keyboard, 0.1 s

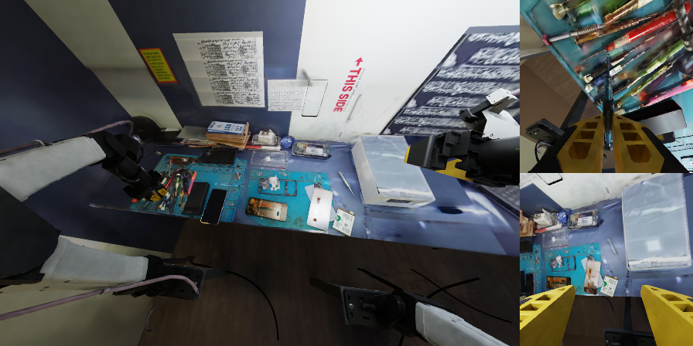R 347 275 184, -12 86 50, 95 25 -19, 75. L -393 476 212, 5 99 -10, 60 5 80, 6. Camera 554, -5 85 53, 100 5 0

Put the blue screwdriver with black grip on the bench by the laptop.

R> a6 f3 w3 i1 j3 x5 L> d13 r5 w1 e1 l2 x6
